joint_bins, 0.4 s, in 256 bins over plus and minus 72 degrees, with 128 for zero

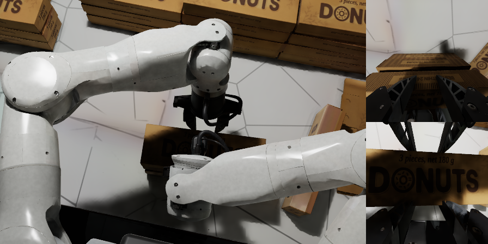R joints -160 71 156 -134 173 -17 -73, 238 -18 158, 26 -5 -97, 11 -99 8, 45. L joints 2 -70 7 -82 164 24 87, 341 -5 161, -34 -10 -93, 10 -99 7, 44. Camera 106 -7 1073, 26 6 -96, 23 -97 0

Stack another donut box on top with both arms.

126 130 126 129 126 126 129 144 129 128 129 128 130 129 127 142
